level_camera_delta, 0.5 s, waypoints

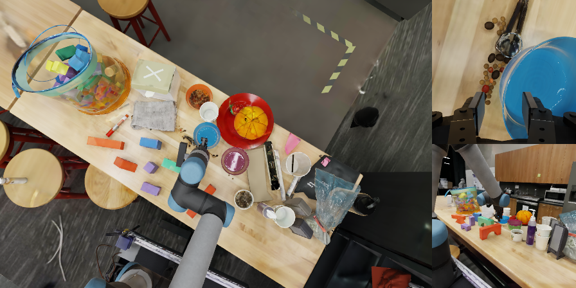R -53 1021 96, 7 94 33, 20 -34 92, 34. Camera 1078, 0 99 11, 100 0 0

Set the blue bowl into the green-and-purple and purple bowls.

R500501500500500500466
